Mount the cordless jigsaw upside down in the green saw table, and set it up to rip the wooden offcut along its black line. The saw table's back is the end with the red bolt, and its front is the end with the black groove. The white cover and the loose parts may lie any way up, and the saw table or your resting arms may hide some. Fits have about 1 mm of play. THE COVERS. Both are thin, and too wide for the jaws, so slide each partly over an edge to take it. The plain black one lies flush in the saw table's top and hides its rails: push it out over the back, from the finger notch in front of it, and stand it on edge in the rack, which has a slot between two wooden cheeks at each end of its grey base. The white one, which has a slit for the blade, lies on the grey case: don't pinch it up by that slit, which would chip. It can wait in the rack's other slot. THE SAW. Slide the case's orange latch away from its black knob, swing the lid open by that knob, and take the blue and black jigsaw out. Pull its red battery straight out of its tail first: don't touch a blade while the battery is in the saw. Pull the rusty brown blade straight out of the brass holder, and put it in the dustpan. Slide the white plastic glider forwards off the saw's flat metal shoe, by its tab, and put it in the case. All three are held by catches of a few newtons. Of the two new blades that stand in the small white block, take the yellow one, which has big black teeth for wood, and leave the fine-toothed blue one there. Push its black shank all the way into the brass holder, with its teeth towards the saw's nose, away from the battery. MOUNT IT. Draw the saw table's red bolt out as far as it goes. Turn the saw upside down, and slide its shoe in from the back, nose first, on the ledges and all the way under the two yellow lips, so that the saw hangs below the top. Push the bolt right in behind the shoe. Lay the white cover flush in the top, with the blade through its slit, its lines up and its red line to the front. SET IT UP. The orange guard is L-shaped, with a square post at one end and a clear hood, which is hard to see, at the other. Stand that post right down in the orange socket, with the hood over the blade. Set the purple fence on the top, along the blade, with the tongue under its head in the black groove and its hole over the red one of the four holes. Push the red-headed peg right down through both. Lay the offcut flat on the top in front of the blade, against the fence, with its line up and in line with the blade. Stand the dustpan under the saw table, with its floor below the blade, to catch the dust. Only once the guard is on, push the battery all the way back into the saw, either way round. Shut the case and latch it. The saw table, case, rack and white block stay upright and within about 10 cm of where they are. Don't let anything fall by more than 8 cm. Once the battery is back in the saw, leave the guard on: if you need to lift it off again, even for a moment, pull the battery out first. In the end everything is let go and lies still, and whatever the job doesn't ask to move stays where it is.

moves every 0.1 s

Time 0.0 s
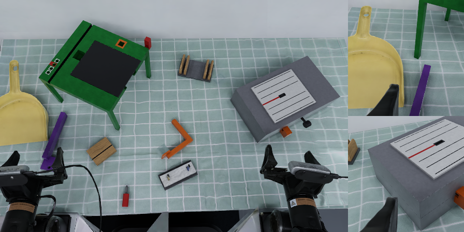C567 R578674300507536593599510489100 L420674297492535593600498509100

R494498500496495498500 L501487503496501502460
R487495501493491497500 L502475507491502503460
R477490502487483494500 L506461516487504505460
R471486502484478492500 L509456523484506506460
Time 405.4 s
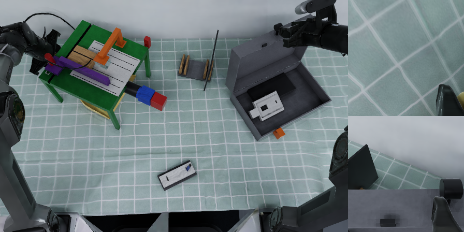C567 R579652379464565567588501547034 L408701381505594534547468583028

L502500500
hold
L501500500500500500517
L501500500500500500517
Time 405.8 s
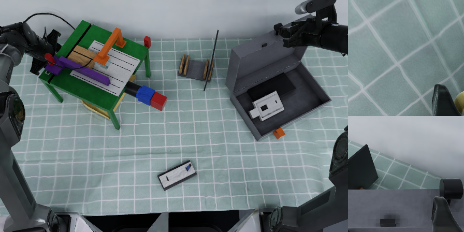C567 R579652379464565567588501547034 L409701381505594534547468583039

L501500500500500500510
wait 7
R496505507
R491511514500499500500
R489517520
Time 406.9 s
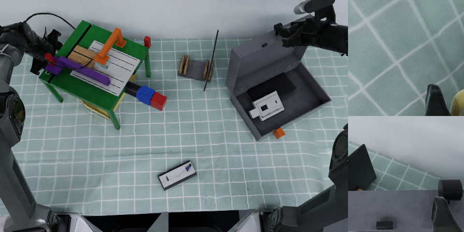C567 R579655380464566567589501546034 L409701381505594534547468583044

R487518523
R490511517
R494504510
R496498505
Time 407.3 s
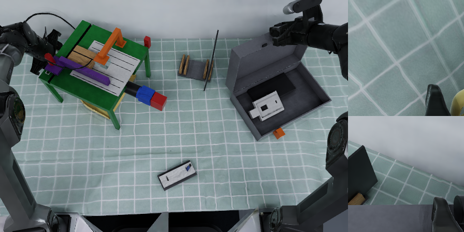C567 R576659384464566566588501547034 L409701381505594534547468583044

R498497504
R498497504502499500479
R498497504502499500479
R498498503501499500489
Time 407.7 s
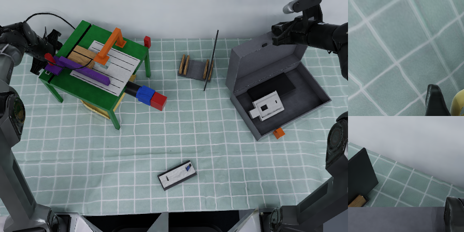C567 R575659384463566566588501548016 L409701381505594534547468583044

R500499503
R500499503
R500499502
R500499502
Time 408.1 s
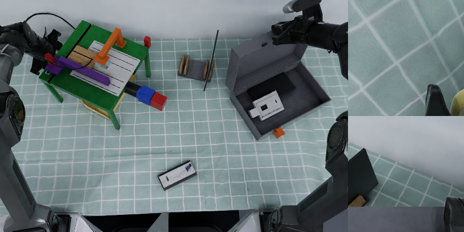C567 R575659385463565566588501548016 L409701381505594534547468583044

hold
hold
hold
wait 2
R507496489 L491496504
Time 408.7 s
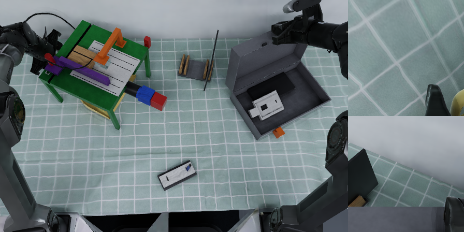C567 R575659385463565566588501548016 L409700381505594534547468582044

R514494477 L482492507
R521494461 L476481504
R528494448 L471475497
R531500441 L467467486
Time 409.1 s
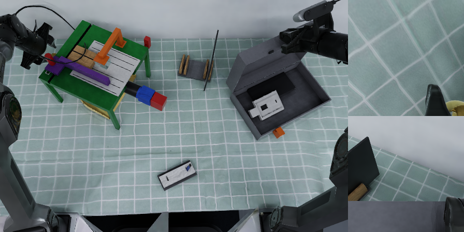C567 R580657375462564567588501548016 L403694383504594534547468582044

R531506439 L467459480
R531513440497501499500 L473449476502504502500
R530519441497501498507 L479443475504508505500
R529527443494501497500 L490443472506512508500
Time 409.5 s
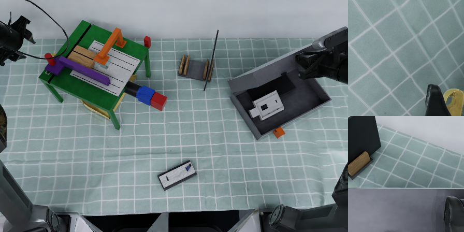C567 R588658360463564567588501548016 L394681377502593536550468580044

R528532444493500496500 L496447468506514509500
R526539447489500495500 L502451464507515510500
R525544449487500493500 L505453462507515511500
R523550452483500492500 L510456461507516512500
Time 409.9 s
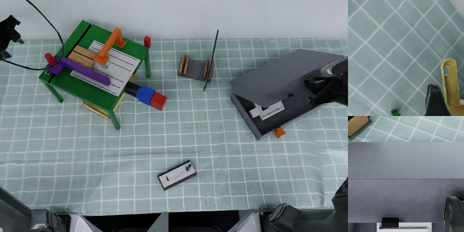C567 R597669344466571562588501548016 L396662364499590543567469567044

R522555455480501491500 L513457462508516513500
R518559460478500490500 L517460459508516514500
R515562464477500490500 L519463456509516514500
R512555471479500491500 L523468453509516515500
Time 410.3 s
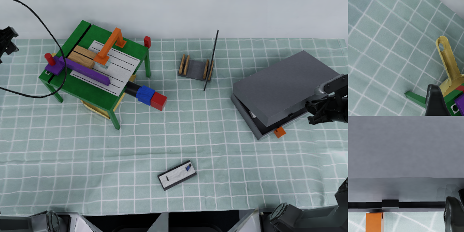C567 R602683335473584548588501548016 L400650352495586551580473554044

R508546478482500492500 L525471451509516515500
R505538482485501493500 L525475449509516516500
R504534484486501494500 L524479447509516517500
R502523487490501496500 L521485446509517518500
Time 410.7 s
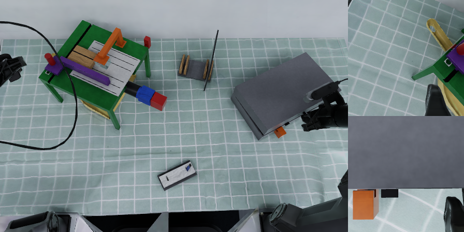C567 R605695331481592534588501547016 L409641335491579560592483536044

R500514489494500498500 L518489445509517518500
R499507491496500499500 L514495452508515517500
R499505491 L511498459507512515500
R499505491497500500519 L506500477504507510500
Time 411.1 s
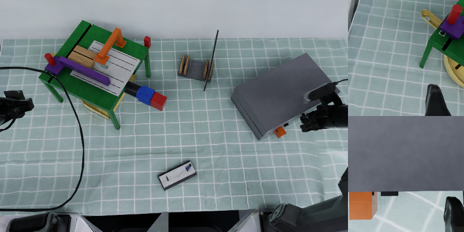C567 R605698330483594531588500547020 L415639316488571569598499518044

R499505491497500500519 L502499491502504505500
R497504492497500501511
R496504492498500502500
R496502494
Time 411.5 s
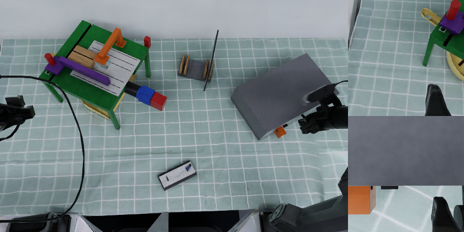C567 R606699329484594529588500548034 L415639315487570570599503515044

R497501496
hold
hold
hold
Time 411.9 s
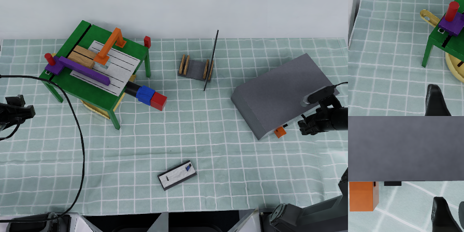C567 R606699328484594529588501548034 L415639315488570570599502515044

hold
hold
hold
hold
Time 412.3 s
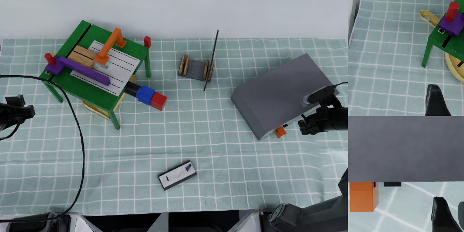C567 R606699328484594529588500547034 L415639315488570570599502515044

hold
R502487495
R505473491500501500500
R487468476
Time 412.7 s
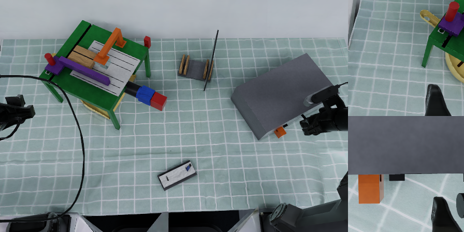C567 R605696327483594530588501547034 L415639315488570570599502515044

R469470464499500499500
R452487456498499499466
R443503454497499500466
R452518475498499500481
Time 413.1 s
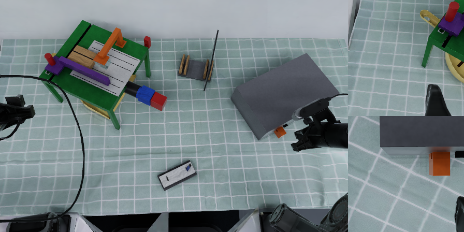C567 R590689312482594529588502548000 L415639315488570570599502515044

R465525496
R485518508
R495509509
R500504505
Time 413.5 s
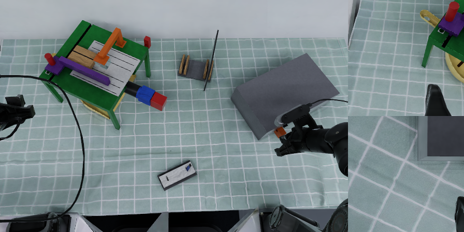C567 R584694312483594529588501548000 L415639315488570570599502515044

R501503503
R500503502
R500503502
R500502502
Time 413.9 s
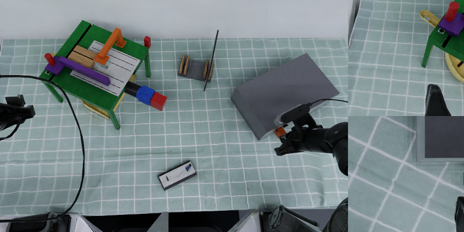C567 R584694312484594529588501548000 L415639315488570570599502515044

hold
hold
hold
hold
R499510504
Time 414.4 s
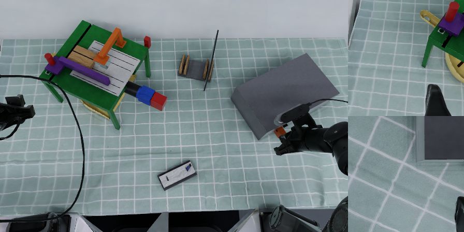C567 R584695313484594529588501547000 L415638315488570570599502515044

R499521507
R498529510500499500500
R498531511
R498520508
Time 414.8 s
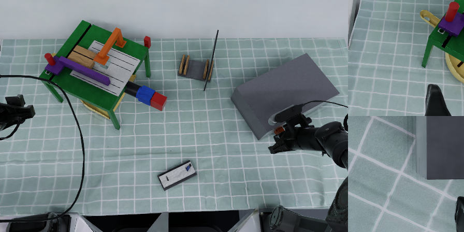C567 R583704316483595528588502547000 L415638315488570570599502515044

R499510504
R506502504
R512500505502499499500
R515498508
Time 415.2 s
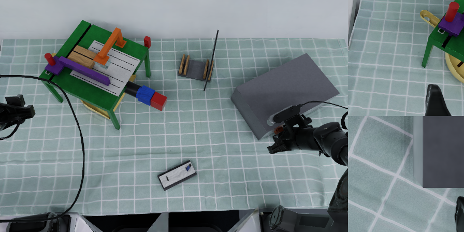C567 R584706316483595528588502548000 L415638315488570570599502515044

R518496512503500498500
R519495513503500498500
R520494514503501498500
R515495511
